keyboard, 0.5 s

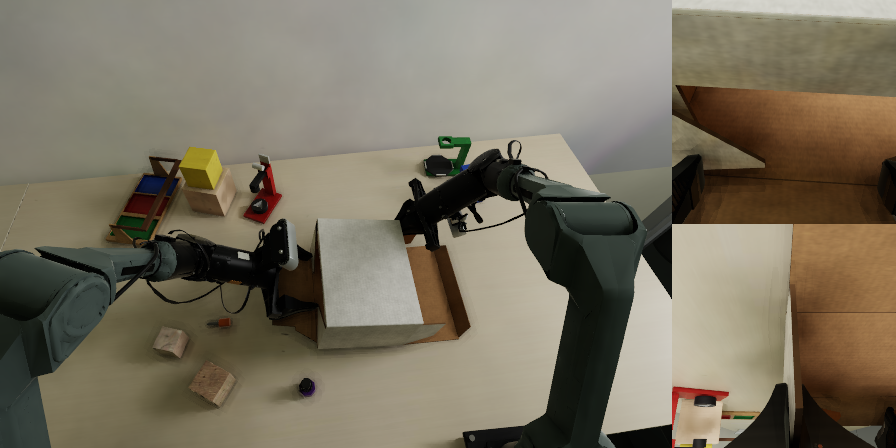R 116 652 434, -69 72 -7, 10 0 -100, 2. L -55 663 329, 78 62 12, 14 2 -99, 99. Camera 723, 0 82 57, 100 0 0

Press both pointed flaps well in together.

R> x2 L> d9 f2 w1
